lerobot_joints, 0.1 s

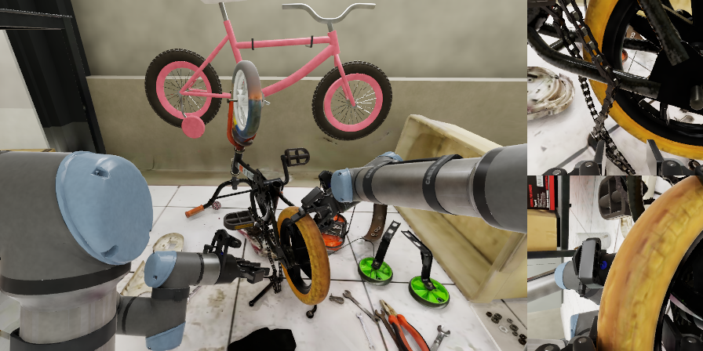R joints -87 -93 -114 -80 154 -19, 427 -197 266, -18 89 -43, 8 -42 -91, 54. L joints -103 -117 -134 27 46 17, 443 -100 110, 35 -79 -50, -82 -51 24, 39. Camera -127 -11 705, 88 -15 -45, -17 -99 0
{"right_j1.pos": -86.7, "right_j2.pos": -93.2, "right_j3.pos": -113.9, "right_j4.pos": -79.9, "right_j5.pos": 153.8, "right_j6.pos": -19.1, "right_grip.pos": 61, "left_j1.pos": -103.1, "left_j2.pos": -116.9, "left_j3.pos": -134.2, "left_j4.pos": 26.8, "left_j5.pos": 46.0, "left_j6.pos": 17.3, "left_grip.pos": 45}

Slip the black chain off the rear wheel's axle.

{"right_j1.pos": -86.7, "right_j2.pos": -93.2, "right_j3.pos": -113.9, "right_j4.pos": -79.9, "right_j5.pos": 153.8, "right_j6.pos": -19.1, "right_grip.pos": 16, "left_j1.pos": -100.9, "left_j2.pos": -113.5, "left_j3.pos": -136.7, "left_j4.pos": 24.5, "left_j5.pos": 44.6, "left_j6.pos": 19.1, "left_grip.pos": 45}
